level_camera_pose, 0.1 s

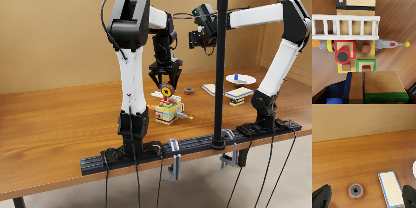R 194 245 1222, -4 44 90, 100 -4 6, 71. L 40 363 999, 13 99 8, 85 -8 -53, 63. Camera 517, 0 40 92, 100 1 0
R548561555496544590600496506071 L510591500513599508585492447063

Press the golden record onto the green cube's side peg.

R548562556496545589600495507072 L508596498504600504583499445023
